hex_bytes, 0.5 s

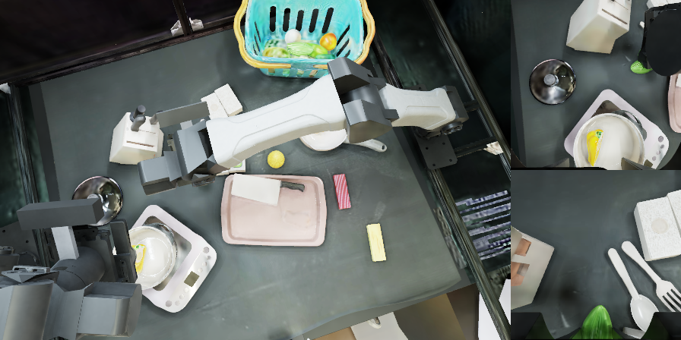R -126 706 169, -24 86 45, 95 10 31, 32. L -235 565 -23, -4 88 48, 100 0 9, 60. Camera 723, 0 97 22, 100 0 0

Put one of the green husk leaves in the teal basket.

9B28956289097FC7DEB5189F9CE8E87B5854881325
